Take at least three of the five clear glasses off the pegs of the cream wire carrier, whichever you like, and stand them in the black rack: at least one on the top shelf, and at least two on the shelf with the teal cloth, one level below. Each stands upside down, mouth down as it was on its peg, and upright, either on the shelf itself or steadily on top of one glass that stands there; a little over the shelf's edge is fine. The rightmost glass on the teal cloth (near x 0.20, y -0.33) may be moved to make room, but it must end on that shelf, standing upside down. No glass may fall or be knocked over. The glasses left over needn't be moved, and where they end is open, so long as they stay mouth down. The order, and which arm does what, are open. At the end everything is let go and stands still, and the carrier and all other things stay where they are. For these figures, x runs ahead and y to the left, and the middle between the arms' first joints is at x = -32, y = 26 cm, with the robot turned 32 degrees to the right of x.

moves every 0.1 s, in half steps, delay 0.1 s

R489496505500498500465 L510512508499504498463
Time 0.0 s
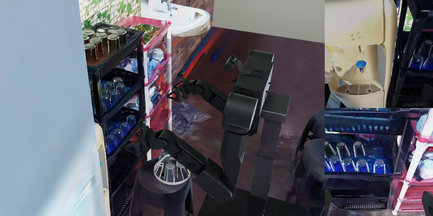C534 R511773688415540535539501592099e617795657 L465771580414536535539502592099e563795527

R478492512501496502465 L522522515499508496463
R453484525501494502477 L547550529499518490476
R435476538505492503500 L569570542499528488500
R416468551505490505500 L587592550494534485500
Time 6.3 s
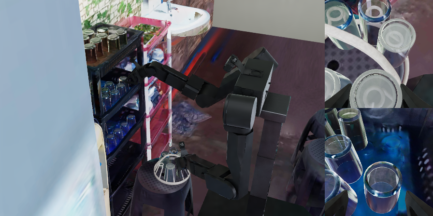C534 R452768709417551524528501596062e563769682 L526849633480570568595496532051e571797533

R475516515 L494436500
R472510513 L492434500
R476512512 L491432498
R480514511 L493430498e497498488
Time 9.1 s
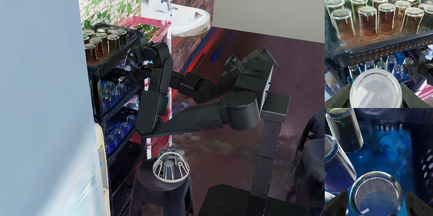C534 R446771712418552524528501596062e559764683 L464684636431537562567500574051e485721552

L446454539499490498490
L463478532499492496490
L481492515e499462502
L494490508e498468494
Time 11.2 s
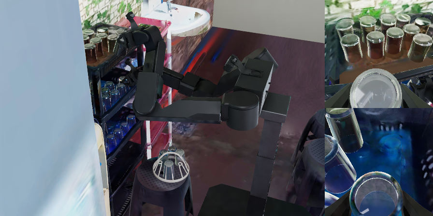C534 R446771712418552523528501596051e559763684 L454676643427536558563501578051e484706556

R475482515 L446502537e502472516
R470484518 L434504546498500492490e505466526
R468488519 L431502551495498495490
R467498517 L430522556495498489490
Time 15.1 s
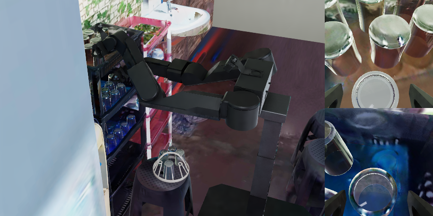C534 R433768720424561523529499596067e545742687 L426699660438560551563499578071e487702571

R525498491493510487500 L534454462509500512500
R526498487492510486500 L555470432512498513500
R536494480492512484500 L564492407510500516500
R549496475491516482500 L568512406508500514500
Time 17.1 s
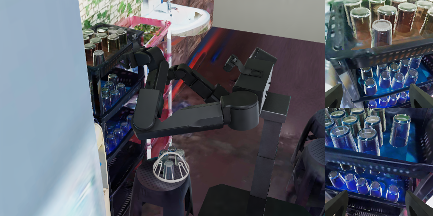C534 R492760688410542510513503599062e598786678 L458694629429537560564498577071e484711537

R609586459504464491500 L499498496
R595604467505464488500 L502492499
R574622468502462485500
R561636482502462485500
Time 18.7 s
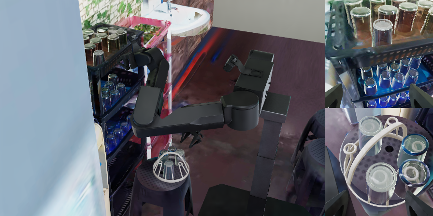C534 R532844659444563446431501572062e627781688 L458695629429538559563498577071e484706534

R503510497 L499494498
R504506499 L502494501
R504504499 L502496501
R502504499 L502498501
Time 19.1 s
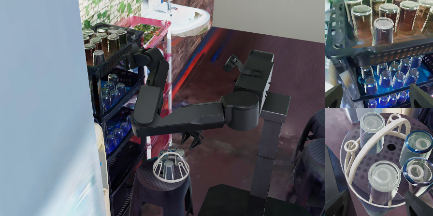C534 R532845658444563446431501573062e626781688 L458695629429538559563499577071e484705534

R502504499 L502498501
R502504499
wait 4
R500502500500506500500
R499502498500514500500
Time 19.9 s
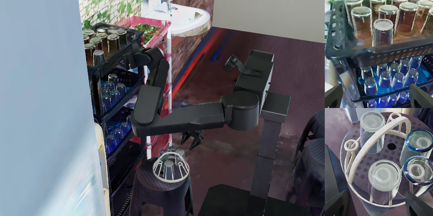C534 R532845659443563447432500574062e628782686 L458694629428538559563499577071e484705534

R500500492501528502500
R507498486501540502500
R510496475499548504500
R502490475502556506500
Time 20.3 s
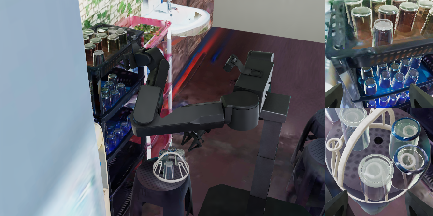C534 R532849659432565467455498589062e634786676 L458694629428538559563499577071e484705534

R501488479501552504500
R499486480499544504500
R497486495501532504500
R498486501501522504500
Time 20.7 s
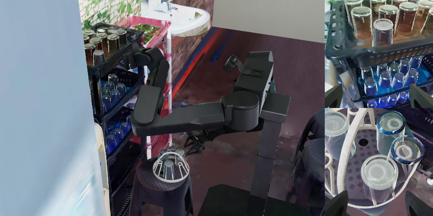C534 R532849655424565490485497599062e641790659 L458694629428538559563499577071e484705534

R502488506503510503500
R503490505
R503492505
R502492506
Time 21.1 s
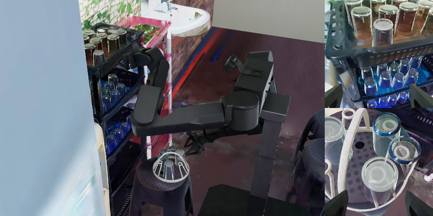C534 R532849655424564494489497599062e642791655 L458694629428538559563499577071e484705534

R502492506
R502494506
R503496503
R503498503
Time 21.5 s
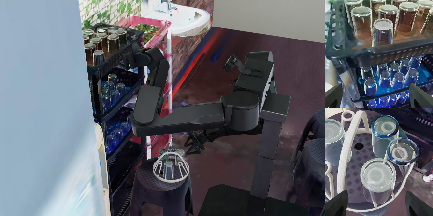C534 R532848655423564494490496599062e642791654 L458694629428538559563499577071e484705534

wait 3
R496506501
R494512502500502500500
R488524503
R486534502497502497500
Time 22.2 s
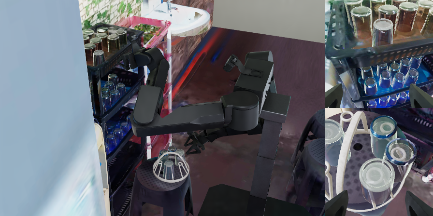C534 R533849656423563495490495599062e641791654 L458694629428538559563499577071e484705534

R477532498
R466520496
R464514495
R467518492
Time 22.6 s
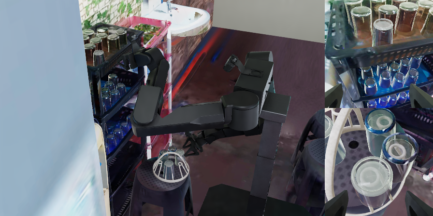C534 R529853657423564496492496600062e638792654 L458694629428538559563499577071e484705534

R470516489
R474514488
R483510490
R487508491
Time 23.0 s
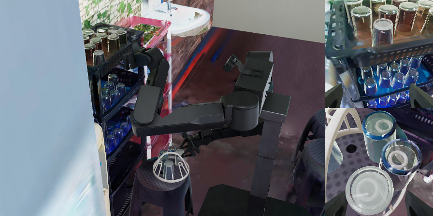C534 R526854657424564496492497600062e634793655 L458694629428538559563499577071e484705534

R492506492
R490504492
R489504490
R489504490
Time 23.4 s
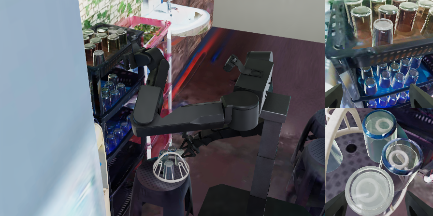C534 R526855657424565496492497600062e634793655 L458694629428538559563499577071e484705534

R492502494
R497502497
hold
hold
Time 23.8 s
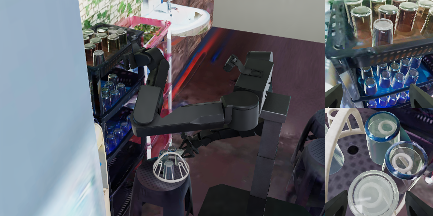C534 R525855656424565495491497600062e632794654 L458694629428538559563499577071e484705534

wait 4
R495498503
R491498506
R491498506500500500460
R497500505500500500460
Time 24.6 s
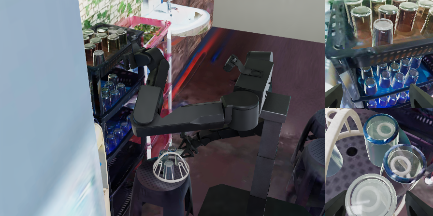C534 R523855656423564495491497600049e632794655 L458694629428538559563499577071e484705534

R503502503500500500460
R505502503500500500460
R505504503499502498460
R504496501
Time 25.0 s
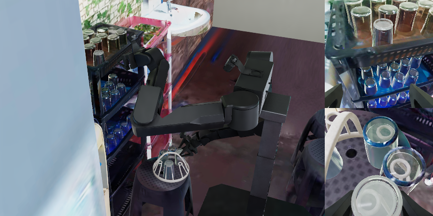C534 R523855656423564495491497600049e631794655 L458694629428538559563499577071e484705534

R504486499
R501466498
R497448497
R494430493500500506490
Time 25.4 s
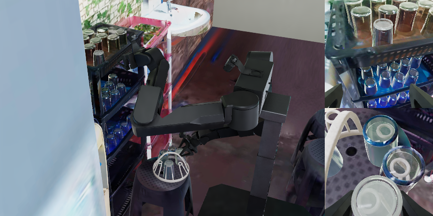C534 R523852656425566495491497600049e632794655 L458694629428538559563499577071e484705534

R497426495500500506490
R498426499500502506490
R498424499502502506490
R497422497502502506490
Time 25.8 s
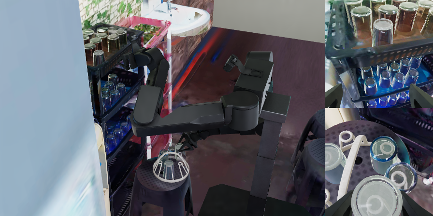C534 R523841655425567495491497600049e634793654 L458694629428538559563499577071e484705534

R497420495500500508490
R494396493498502509490
R492376494500504506490
R479346506500508516490
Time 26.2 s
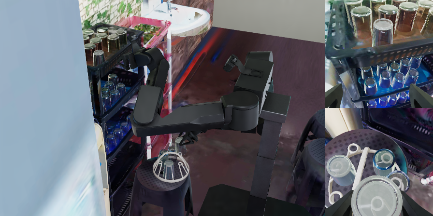C534 R523827653427568495491497600049e635793653 L458694629428538559563499577071e484705534

R469328514498512523490
R459332540501520527490
R443328558503526534490
R439336566503528534490
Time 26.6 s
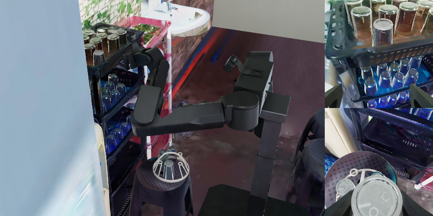C534 R516800659419559504503497600049e629795651 L458694629428538559563499577071e484705534

R445346568503528534490
R444354572505530534490
R444358577506532531490
R438364578506532531490
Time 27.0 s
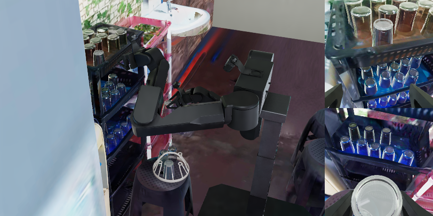C534 R504775673413543523524498597049e612796651 L458694629428538559563499577071e484705534

R434370581507532533490
R428392587508534531490e390478531
R422414591509536525490e391470535
R419442579509530518490
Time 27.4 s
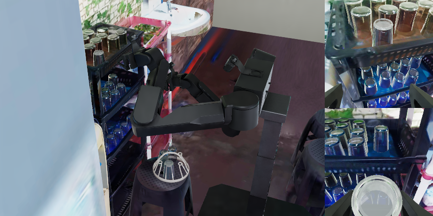C534 R491752691415522548549499587049e591793654 L458694629428538559563499577071e484705534

R424458572508526516490
R443486550503520510490
R463502539501514504490e467480525
R485504522501508502490e490490523
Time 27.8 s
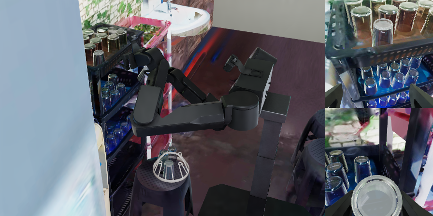C534 R479747702422512561562502578049e578788657 L458694629428538559563499577071e484705534

R491498506
R502492506
R503488503
R503486503
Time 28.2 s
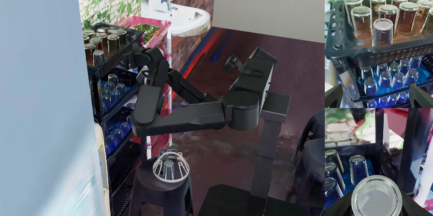C534 R478748703422513562562500578049e577787658 L458694629428538559563499577071e484705534

R503486503
R503488503
R503490503
R503492503
R502494501
R502494499
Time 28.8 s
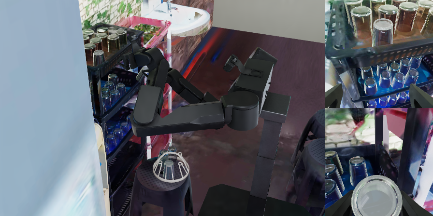C534 R478748703422512562562500578049e576787659 L458694629428538559563499577071e484705534

R502496499
hold
hold
hold
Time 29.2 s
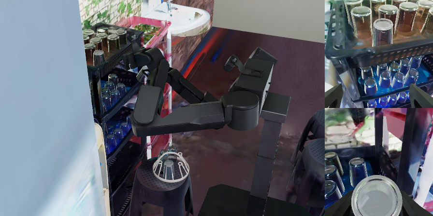C534 R478747703422512562562500578049e576787659 L458694629428538559563499577071e484705534

hold
R491498504
R482498509501504502490
R460498521502508501490
R443512525502508499490e460474521
R431526530499510496490e452466523
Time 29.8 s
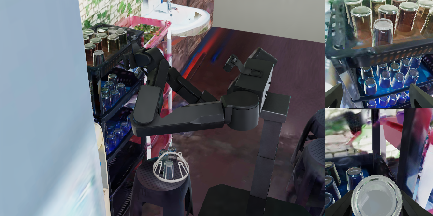C534 R474743707425506566566502575049e571784661 L458694629428538559563499577071e484705534

R425534528498510494490
R433550536493516489490
R438564533488516485490
R443576525480516480490e447460502
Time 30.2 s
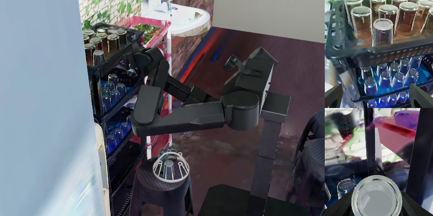C534 R462747714432508573573501568049e561776664 L458694629428538559563499577071e484705534

R448580524477518477490e446454508
R454568520475514476490
R459560519473514476490
R463552516472514478490
